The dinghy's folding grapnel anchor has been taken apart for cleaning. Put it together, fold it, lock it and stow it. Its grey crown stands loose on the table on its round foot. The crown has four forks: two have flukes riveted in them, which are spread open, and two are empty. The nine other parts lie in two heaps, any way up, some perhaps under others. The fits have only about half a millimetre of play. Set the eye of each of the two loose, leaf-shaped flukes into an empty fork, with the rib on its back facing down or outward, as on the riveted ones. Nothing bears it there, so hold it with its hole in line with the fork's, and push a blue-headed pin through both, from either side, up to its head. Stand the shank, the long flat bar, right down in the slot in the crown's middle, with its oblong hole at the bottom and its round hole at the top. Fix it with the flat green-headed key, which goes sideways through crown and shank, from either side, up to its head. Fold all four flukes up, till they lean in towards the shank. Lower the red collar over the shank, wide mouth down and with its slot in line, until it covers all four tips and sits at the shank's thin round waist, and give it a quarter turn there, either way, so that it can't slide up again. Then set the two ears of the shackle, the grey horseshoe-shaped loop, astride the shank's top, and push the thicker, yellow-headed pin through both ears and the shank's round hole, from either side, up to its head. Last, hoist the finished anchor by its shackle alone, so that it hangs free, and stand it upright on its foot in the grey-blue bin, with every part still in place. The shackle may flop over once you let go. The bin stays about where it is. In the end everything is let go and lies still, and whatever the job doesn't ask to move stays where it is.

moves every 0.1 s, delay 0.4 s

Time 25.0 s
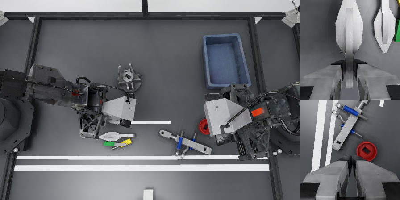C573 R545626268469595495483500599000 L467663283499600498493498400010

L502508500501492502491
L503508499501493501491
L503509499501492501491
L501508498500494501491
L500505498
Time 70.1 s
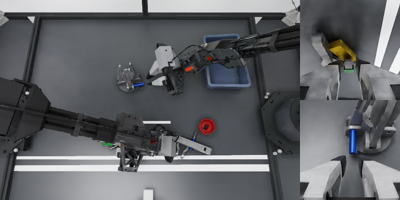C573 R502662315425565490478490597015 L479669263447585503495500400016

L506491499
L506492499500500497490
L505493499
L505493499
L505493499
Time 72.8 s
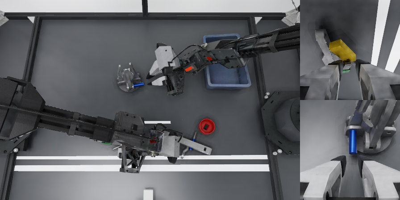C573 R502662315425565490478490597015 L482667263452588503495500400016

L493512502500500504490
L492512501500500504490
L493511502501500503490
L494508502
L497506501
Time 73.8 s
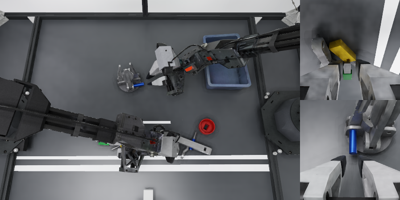C573 R502662315425565490478490597015 L480672263450586503495500400016

R500500500501500499520 L500500500500500500508
R500499500501500500511 L500500500500500500505
hold
hold
R499498500
hold
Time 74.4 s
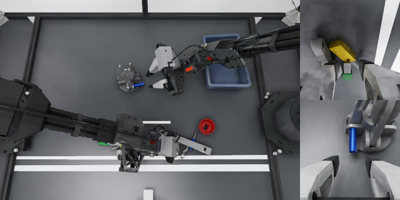C573 R502663315425566490478490597034 L480672263450586503495500400024

L503499500
L506497499499500498500
L508492499
L510486499
R498499497 L511474499499500496500
R497498494 L512464500499500495500
R494499484497499502500 L508454503499499490500
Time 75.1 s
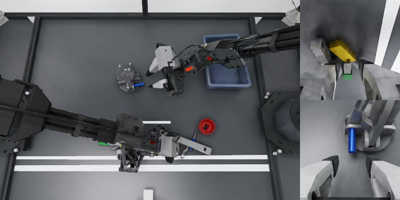C573 R502663315425566490479490597034 L480672263449586503495500400024

R490498476496498504500 L502450506498498486500
R492499479496499503500 L500462505499498488500
R492502473494499503500 L498466505499498488500
R491503467493500504500 L496466506498498486500
R491504466493500504500 L497465506498499485500
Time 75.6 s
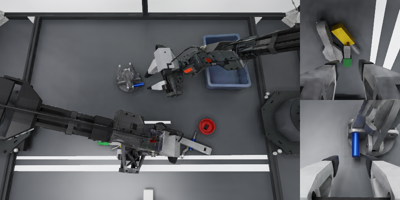C573 R500662312424564489478490597034 L481662263453588502495500400024

R490505463493500505500 L495465507498498484500
R491507462492501505500 L493465507498498484500
R493506468492502504500 L494469507498498486500
R494507467493503504500 L495474507499499488500
R494507466494504505500 L494477508499498489500
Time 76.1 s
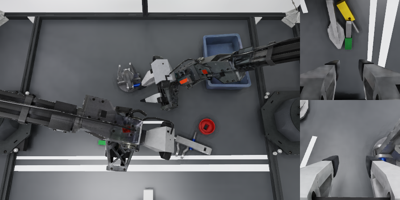C573 R495659300419556484477494597034 L479648264470595500496499400024

R496507471495503503500 L496482505499499491500
R499509472496504502500 L499489504499499494500
R500511477497506502500 L501495503500499497500
R501511479497506502500 L502496503
R503511481498506501500 L502496503
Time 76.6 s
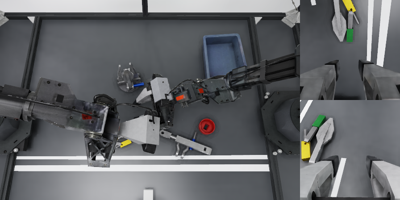C573 R491658285413546482480500598034 L476638265487599498497497400024

R505513485499506500500 L503496503
R505513488499505500500 L502497502
R506512490499504500500 L502498502
R505510494500504500500 L501498501
R505510494501503499500
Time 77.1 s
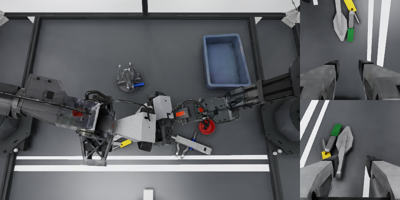C573 R490659275410541487487502599034 L476636266489599497497497400024

R506512494501504498500
R507513494501504498500
R507512495501503499500
R506510497
R505509500
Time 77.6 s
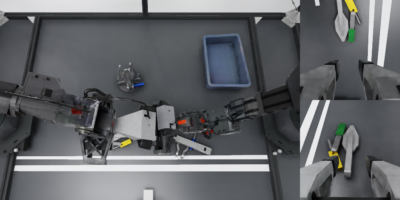C573 R490660272408539493493501600034 L476636266490599497498497400024

R504509500
R504508500
R504508501
R504508500
R502506500
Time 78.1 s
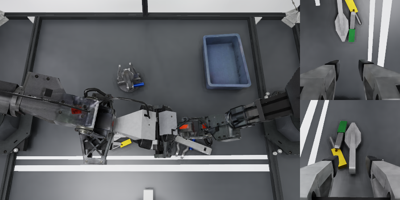C573 R491661270408539497497501600034 L476636266490599497498497400024

R502504500
R501502500
hold
hold
hold
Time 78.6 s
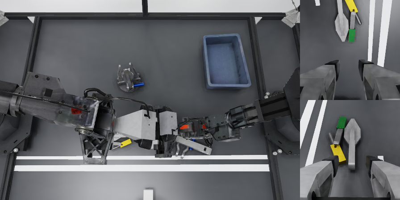C573 R492663271408540497497500600034 L476636266490599497498497400024

hold
L496511500500500499477
L492521501500499498477
L485532503500498498490
L480538504501498498500
L480536503
L479533504501499499500
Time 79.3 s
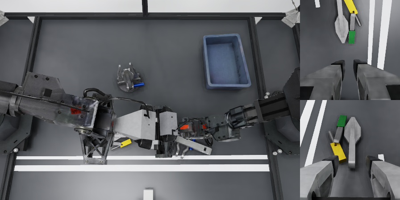C573 R492663270408540497497500600034 L476637266492600497498497400006

L479530503500499499500
L480527503
L481524502500499500500
L485518501
L487514502
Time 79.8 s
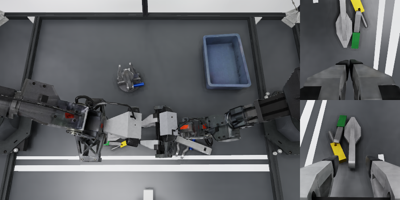C573 R492663270408540497497500600034 L469651268497600498500498400000

L487514501501499501500
L487514501
L487513501
L487512501
L487512501
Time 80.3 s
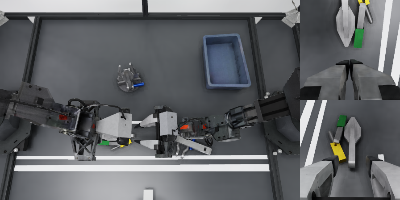C573 R492663270408540497497500600034 L465657269499600498501498400000

L488512501500500501500
L490510500
L491507500
L491506500
L492506500
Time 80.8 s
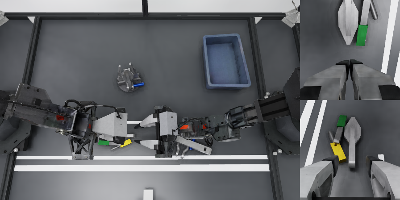C573 R492663270408540497497500600034 L463660269500600498503498400000

L493506500
L493506500
L494505500
L496503499
L498503500
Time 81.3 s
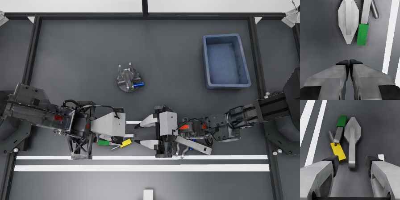C573 R492663270408540497497500600034 L462660269501600498503498400000

L498502500
L499502500
L499502500
hold
hold
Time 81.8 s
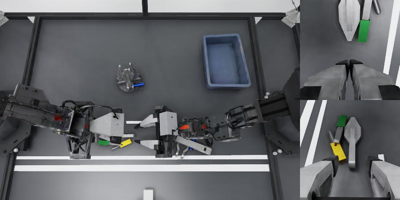C573 R492663270408540497497500600034 L461661270499600498503498400000

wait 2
L500503500
L500506499
L500508499
L499507499
L499507499
L499508499
L499509499
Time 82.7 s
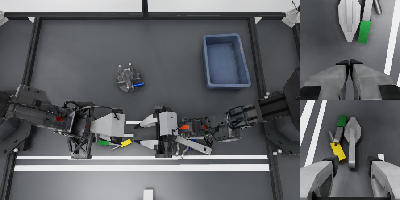C573 R492663270408540497497500600034 L461663270499600498503498400000

L499507499
L499507498
L499508499
L499509499
L499507499
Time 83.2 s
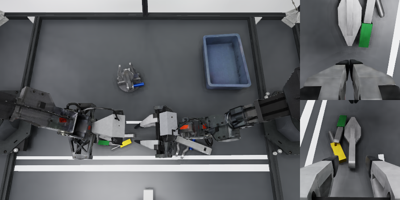C573 R492663270408540497497500600034 L461666270499600498503498400000

L499506499
L499506499
L499507499
L499507499
L499507499
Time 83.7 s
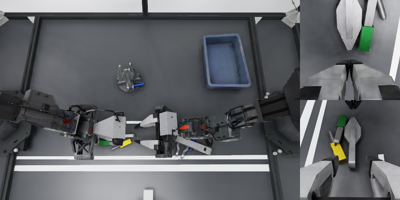C573 R492663270408540497497500600034 L461669269499600498502498400000

L498508499
L502504499
L504502499
L508500499
L510499499
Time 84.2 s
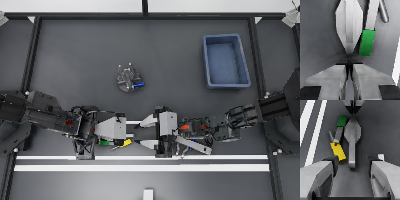C573 R492663270408540497497500600034 L461672269499600498502498400000

L500500500
L500500500
hold
hold
hold
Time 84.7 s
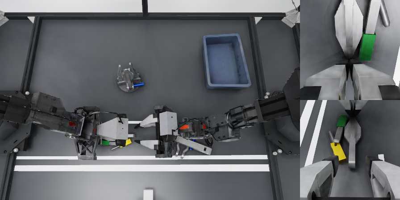C573 R492663270408540497497500600034 L462673269498600498502498400000

L501499500
L502497500
L504498500
L507498500
L511498500
L510498500
L511498501
L511498501
L513498500
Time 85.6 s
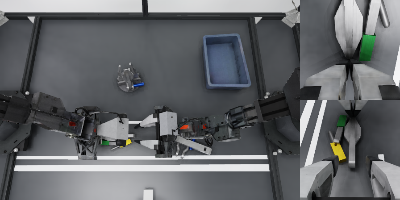C573 R492663270408540497497500600034 L462673269498600498502498400000

L511498501
L511498501
L512498501
L514498502
L510498502
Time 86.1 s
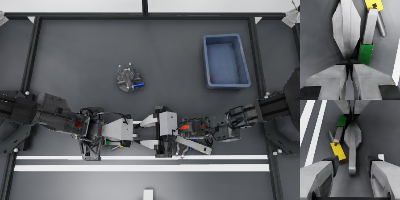C573 R492663270408540497497500600034 L465673269498600498502498400000

L511498502
L512498502
L513498503
L510498503
L510499503
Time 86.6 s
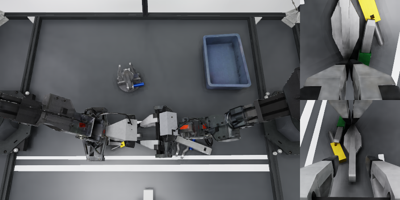C573 R492663270408540497497500600034 L468673269498600498502498400000

L512498503
L514498503
L511498503
L500500500500500500500
L500500500
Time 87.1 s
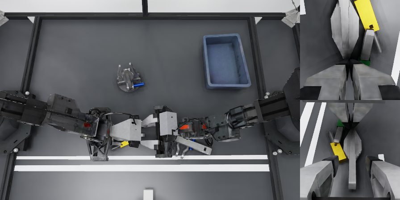C573 R492663270408540497497500600034 L470673269498600498502498400000

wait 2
L501499501
L501498501
L504498502
L507498502
L510497502
L512498502
L513498503
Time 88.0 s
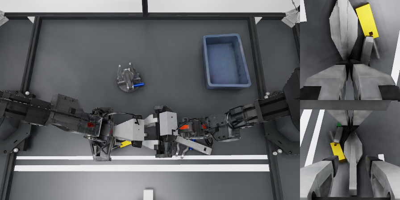C573 R492663270408540497497500600034 L472673269498600498502498400000

L513497503
L510497503
L507497503
L506497503
L506497503
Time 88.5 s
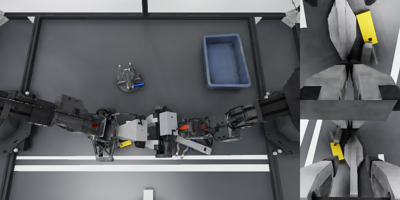C573 R492663270408540497497500600034 L474673268497600498502498400000

L505498503
L506498503
L506498503
L505497502
R503489497501498499500 L505494503
R507479492503495499500 L505490502
R512466490505494499500 L503485501
R516462487507492498500 L503480499
R515467486506492498500 L504477499
R520471486507491496500 L504476499
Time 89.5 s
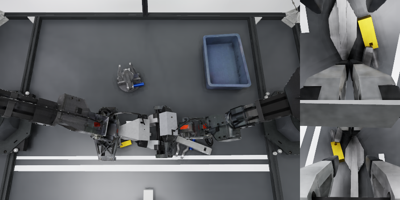C573 R493662270409541496496500600034 L475673269497600498502498400000

R526472485510489493500 L504475499
R520482489508492494500 L505480499
R519489489508492493500 L504486499
R521494490510491491500 L504490500
R524497490512489489500 L504490500
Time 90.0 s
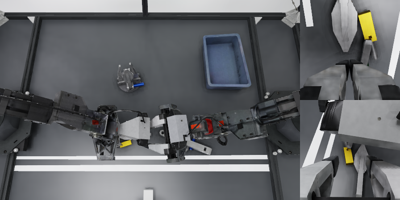C573 R499648266412546490484490598034 L475668269495600498503498400000

R524501491512489488500 L504490500
R524506493513489487500 L504490499
R523507494513489486500 L503494500
R522508496513490486500 L502497500
R519505497512490487500 L501498500
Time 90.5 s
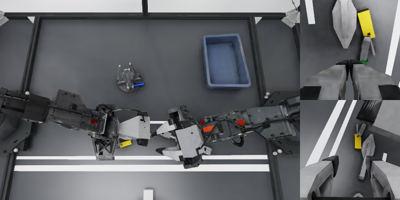C573 R508644262420558486469478592034 L475666269496600498503498400000

R519505499512490487500
R520503500512491487500
R520502501512491487500
R520502502513490487500
R518502504512491487500
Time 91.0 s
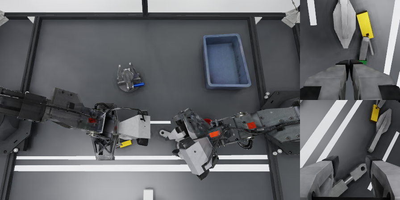C573 R519648261437576489449469580034 L476664269498600498502498400000

R518503506512491486500
R517503506512492486500
R517504506512492485500
R515506507512492484500
R514509507512492484500
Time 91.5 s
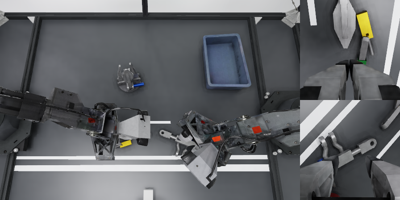C573 R530651263457590498430468564034 L476664269498600498502498400000

R513510507511493483500
R511511507511493483500
R510513507511494482500
R508513506510494483500
R506510504507496488500
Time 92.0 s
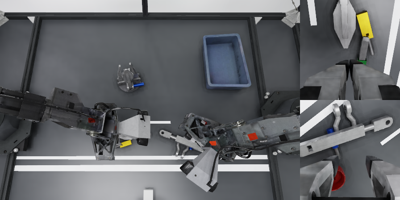C573 R537654267478597511417476550034 L476664269498600498502498400000

R505509503506497490500
R503509502506497490500
R503508502506497490500
R502507502505497491500
R503507502504497492500
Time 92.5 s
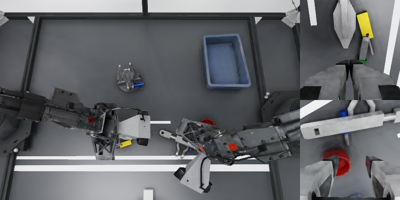C573 R540658269496598522410487542034 L476664269498600498502498400000

R503508502504497492500
R503507502504498492500
R501505501503498494500
R500502500502499497500
hold
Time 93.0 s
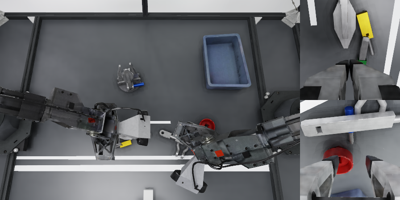C573 R542661271507596529408496538034 L476664269498600498502498400000

hold
hold
hold
hold
hold
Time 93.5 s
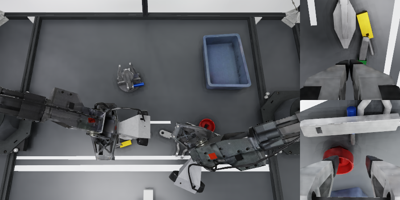C573 R542663271511594531407499537034 L476664269498600498502498400000

hold
hold
hold
R500501501500498500500
hold
